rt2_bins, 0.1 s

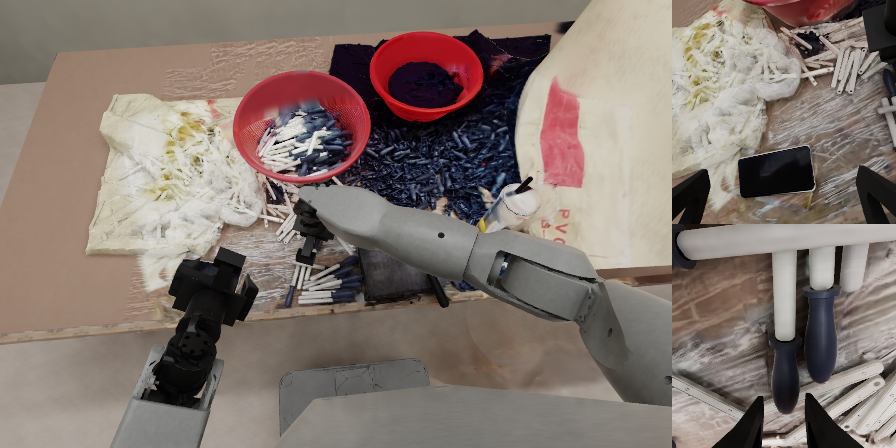R 505 68 28, 8 -3 -100, 36 93 0, 25. L 358 252 238, 77 0 -63, -33 -85 -41, 89. Base. Head -6 66. Camera 165 55 841, 41 -4 -91, -10 -100 0

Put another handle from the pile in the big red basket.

0 128 128 126 128 128 128 185 128 128 128 128 128 128 2 128 128 128 128 128
